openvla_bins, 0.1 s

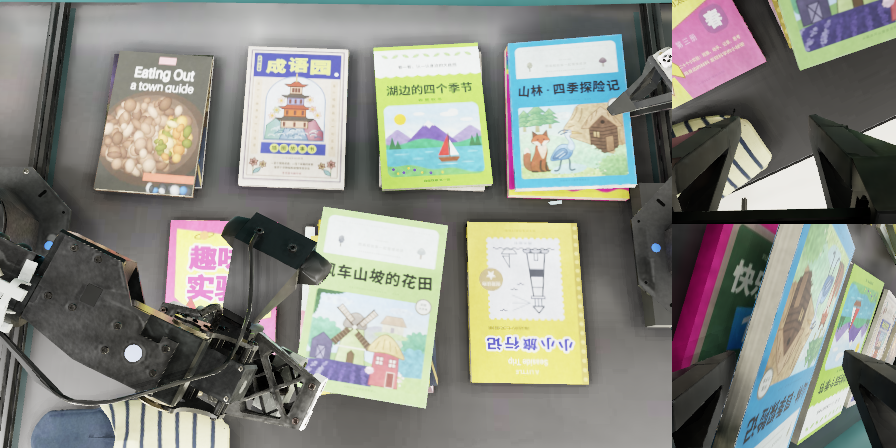R 379 -150 802, -70 53 48, -52 8 -85, 59. L -75 135 591, 13 21 97, 89 41 -21, 37. Camera 809, -2 -25 -97

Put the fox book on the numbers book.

137 127 126 128 127 127 253 132 130 129 130 129 137 149
